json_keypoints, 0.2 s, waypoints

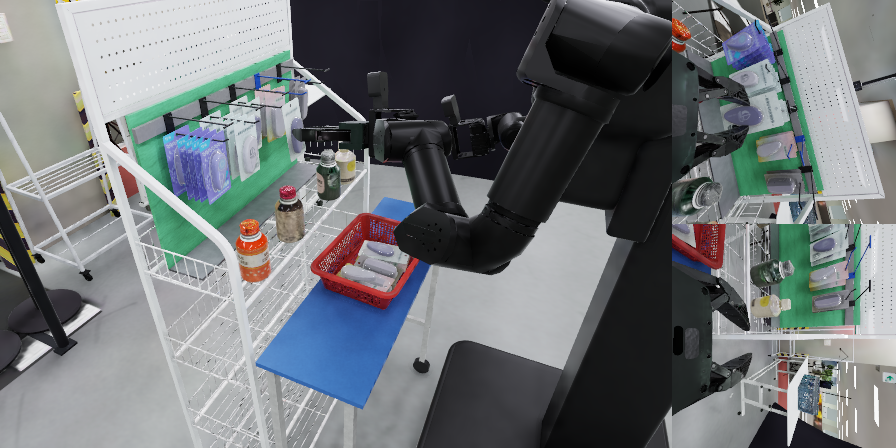R 413 -327 87, 96 0 -30, 0 -100 0, 56. L 537 24 242, 99 0 -13, -3 -97 -25, 38. Camera 50 872 618, 36 -76 -54, -91 -42 0
{"right": {"points": [298.2, -326.2, 123.0, 412.8, -288.4, 87.2, 412.8, -364.6, 87.6]}, "left": {"points": [418.4, 23.9, 257.0, 536.6, -3.9, 234.5, 538.3, 52.3, 249.2]}}

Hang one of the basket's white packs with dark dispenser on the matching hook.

{"right": {"points": [298.1, -326.4, 123.0, 412.6, -288.4, 87.1, 412.6, -364.5, 87.4]}, "left": {"points": [425.3, 18.1, 255.5, 544.6, 1.0, 237.3, 544.5, 42.2, 248.0]}}
